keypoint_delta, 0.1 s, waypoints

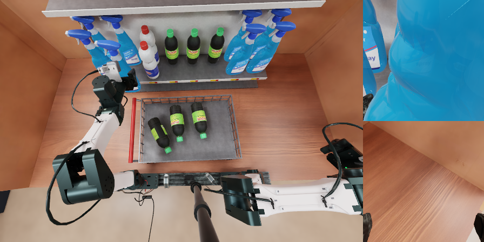R 530 478 42, 62 58 52, 64 1 -77, 93. L -268 556 411, 2 27 96, 99 -13 1, 85. Camera 792, -1 95 30, 100 1 0

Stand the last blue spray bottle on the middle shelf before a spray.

R499501500499500503504499496 L496485512464489502543480506
